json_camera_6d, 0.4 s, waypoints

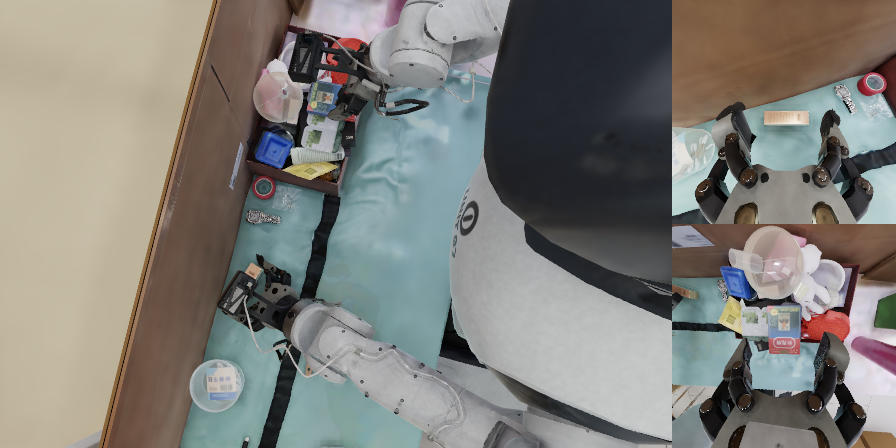R 4 -222 980, -46 5 88, 21 -96 16, 91. L -168 110 1072, -71 -33 62, 51 -85 14, 94. Camera 1148, 0 -16 -99
{"right": {"position": [0.004, -0.222, 0.980], "rotation": [-0.862, -0.258, -0.437, 0.206, -0.965, 0.165], "gripper": 0.091}, "left": {"position": [-0.168, 0.110, 1.072], "rotation": [-0.485, -0.414, -0.770, 0.509, -0.850, 0.136], "gripper": 0.094}}

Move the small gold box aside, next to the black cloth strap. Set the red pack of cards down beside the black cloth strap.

{"right": {"position": [-0.007, -0.217, 1.022], "rotation": [-0.882, -0.233, -0.410, 0.208, -0.973, 0.104], "gripper": 0.090}, "left": {"position": [-0.167, 0.114, 1.114], "rotation": [-0.474, -0.417, -0.776, 0.517, -0.845, 0.138], "gripper": 0.094}}
